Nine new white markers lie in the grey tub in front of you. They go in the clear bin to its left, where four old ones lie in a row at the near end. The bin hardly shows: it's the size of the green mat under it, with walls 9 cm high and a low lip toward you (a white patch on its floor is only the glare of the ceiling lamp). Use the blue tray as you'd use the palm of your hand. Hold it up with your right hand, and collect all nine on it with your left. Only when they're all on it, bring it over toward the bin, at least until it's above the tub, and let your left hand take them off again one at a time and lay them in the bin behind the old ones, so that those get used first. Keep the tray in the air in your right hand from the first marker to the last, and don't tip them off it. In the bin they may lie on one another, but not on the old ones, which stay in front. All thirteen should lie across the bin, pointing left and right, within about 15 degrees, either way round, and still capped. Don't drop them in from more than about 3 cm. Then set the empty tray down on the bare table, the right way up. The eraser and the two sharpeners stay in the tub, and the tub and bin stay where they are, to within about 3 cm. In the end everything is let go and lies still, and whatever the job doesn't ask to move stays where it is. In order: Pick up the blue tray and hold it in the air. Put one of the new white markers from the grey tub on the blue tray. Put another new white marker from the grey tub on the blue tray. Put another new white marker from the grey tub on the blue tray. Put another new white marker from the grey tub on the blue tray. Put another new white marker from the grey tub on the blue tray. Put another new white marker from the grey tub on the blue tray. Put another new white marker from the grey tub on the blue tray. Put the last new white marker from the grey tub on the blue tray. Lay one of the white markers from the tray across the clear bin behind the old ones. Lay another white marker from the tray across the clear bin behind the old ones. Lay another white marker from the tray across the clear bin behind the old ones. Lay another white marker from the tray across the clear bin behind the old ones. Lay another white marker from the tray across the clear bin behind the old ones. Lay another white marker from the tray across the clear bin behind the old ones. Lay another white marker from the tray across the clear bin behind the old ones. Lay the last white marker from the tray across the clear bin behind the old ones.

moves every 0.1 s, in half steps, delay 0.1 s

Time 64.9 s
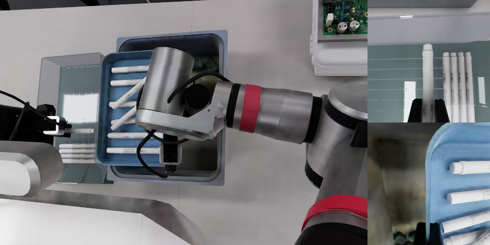C573 R446678282476597501403476505002e522616260 L367698280543590498497500400012e333585248

L501556497
L501540497
L500520500
L501506497
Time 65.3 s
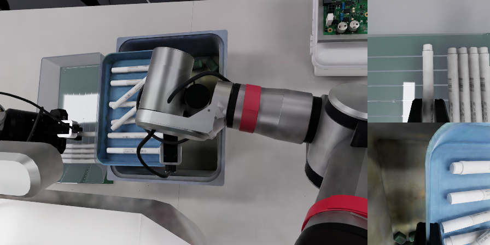C573 R446678282476597501403476505002e522616260 L367709280543590498498499400012e337596248

hold
hold
L497500499500500500514
L500498500500500500509
